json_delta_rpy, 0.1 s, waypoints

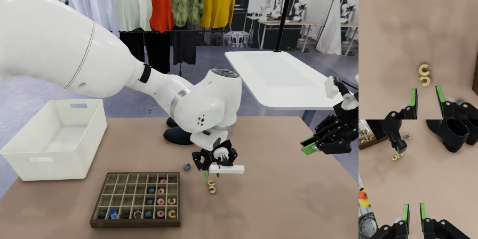R 310 -339 207, 22 53 -82, 92 -38 0, 22. L 349 -101 57, -1 0 -100, -13 99 0, 37. Camera -95 4 577, 82 0 -57, 0 -100 0

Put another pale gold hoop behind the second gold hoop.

{"right": {"position": {"x": 0.0, "y": -0.5, "z": -0.5}, "rotation": {"roll": 0.0, "pitch": 0.0, "yaw": -0.1}, "grip": 0.25}, "left": {"position": {"x": 3.3, "y": -2.6, "z": -14.2}, "rotation": {"roll": 0.1, "pitch": -0.3, "yaw": -24.8}, "grip": 0.37}}
